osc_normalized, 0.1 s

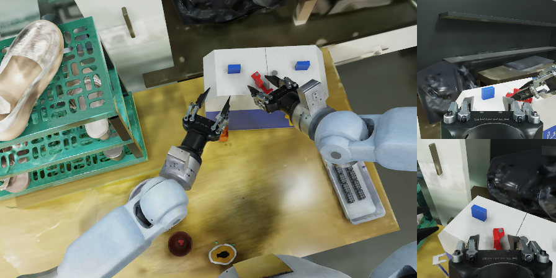R 512 -149 335, 75 24 -62, 31 -95 0, 50. L 493 -39 366, 76 -61 -22, -62 -78 1, 52. Camera 170 71 1178, 26 -7 -96, -26 -97 0

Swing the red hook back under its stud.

[0.000, 0.000, 0.000, 0.000, 0.000, 0.000, 0.10, 0.000, 0.000, 0.002, 0.000, 0.000, 0.000, 0.00]
